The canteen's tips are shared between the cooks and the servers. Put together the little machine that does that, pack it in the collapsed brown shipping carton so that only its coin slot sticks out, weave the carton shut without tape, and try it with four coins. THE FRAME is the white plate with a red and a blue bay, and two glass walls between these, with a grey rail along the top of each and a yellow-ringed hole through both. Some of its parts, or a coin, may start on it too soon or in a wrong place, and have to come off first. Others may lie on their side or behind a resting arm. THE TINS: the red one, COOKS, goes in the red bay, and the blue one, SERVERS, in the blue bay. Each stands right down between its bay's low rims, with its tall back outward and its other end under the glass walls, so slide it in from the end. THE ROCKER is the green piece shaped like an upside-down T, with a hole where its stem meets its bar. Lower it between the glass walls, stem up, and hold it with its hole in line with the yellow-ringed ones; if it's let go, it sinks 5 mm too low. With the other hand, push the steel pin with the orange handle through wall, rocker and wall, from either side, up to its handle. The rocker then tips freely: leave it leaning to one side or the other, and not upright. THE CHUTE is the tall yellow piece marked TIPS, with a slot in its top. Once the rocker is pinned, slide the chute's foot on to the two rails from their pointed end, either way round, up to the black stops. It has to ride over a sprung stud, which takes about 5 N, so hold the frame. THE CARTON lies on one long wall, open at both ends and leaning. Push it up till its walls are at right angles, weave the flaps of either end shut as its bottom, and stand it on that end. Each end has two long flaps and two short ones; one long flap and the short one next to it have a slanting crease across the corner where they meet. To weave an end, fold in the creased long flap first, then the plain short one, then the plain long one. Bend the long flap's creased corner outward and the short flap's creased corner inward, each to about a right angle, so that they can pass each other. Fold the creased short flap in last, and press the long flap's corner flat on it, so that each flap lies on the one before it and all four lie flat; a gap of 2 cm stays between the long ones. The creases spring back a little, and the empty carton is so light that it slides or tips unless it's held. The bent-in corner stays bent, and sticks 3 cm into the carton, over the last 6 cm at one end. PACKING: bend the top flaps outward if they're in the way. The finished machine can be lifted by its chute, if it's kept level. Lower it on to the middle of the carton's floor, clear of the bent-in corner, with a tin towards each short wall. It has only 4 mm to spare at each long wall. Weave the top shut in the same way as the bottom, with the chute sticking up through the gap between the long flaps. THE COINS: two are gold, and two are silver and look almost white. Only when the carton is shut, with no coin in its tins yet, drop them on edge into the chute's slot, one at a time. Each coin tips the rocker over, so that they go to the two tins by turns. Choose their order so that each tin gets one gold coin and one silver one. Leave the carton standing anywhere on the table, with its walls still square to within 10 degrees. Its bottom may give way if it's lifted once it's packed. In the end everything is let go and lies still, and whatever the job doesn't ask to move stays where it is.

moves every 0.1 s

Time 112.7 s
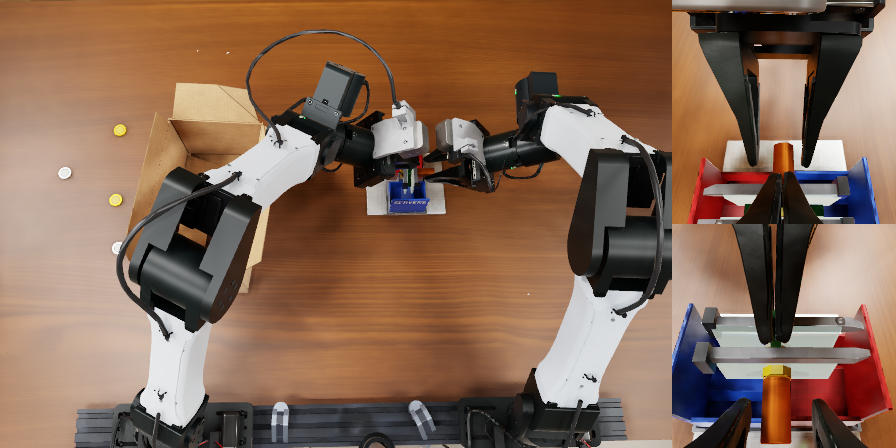C572 R537713346417556507505495600032 L533704341584555501499502400004

R500507496
R500506496
R500506496
R500506497
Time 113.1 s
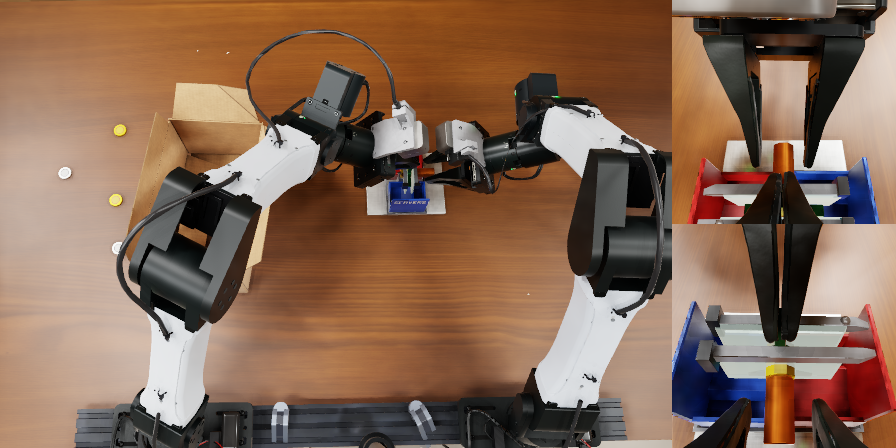C572 R537713346417556506504494600032 L533704341584555501499502400004

R500505497
R500505498
R500504498
R500503499
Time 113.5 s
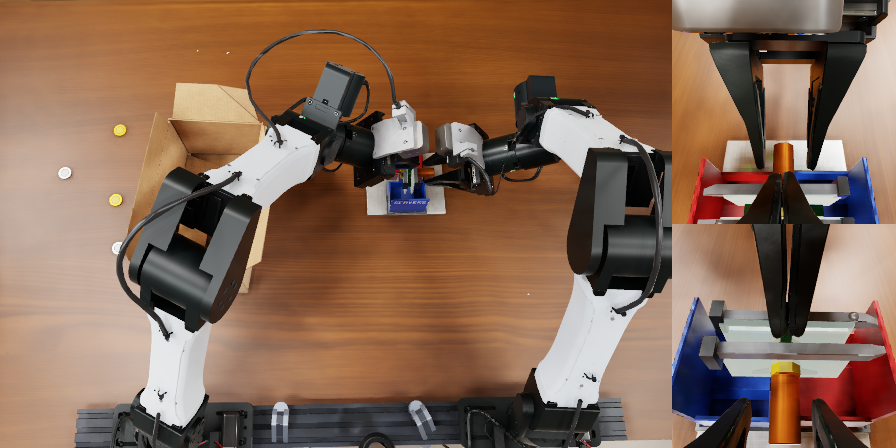C572 R537714345417556506503495600032 L533704341584555500499502400004

R500501500
hold
hold
R500500500500500499474
R500500500500500499474
